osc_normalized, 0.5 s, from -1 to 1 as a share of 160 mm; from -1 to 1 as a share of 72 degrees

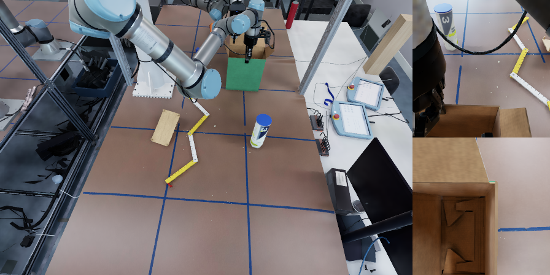R 585 -30 233, 0 0 -100, -1 -100 0, 4. L 502 45 310, -1 -62 -79, -100 1 0, 1. Camera 421 -1128 995, -4 57 -82, 100 7 0

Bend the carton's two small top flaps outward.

[0.002, 0.001, 0.002, 0.000, 0.000, 0.000, 1.00, -0.134, 0.001, -0.061, 0.000, 0.000, 0.000, 0.97]
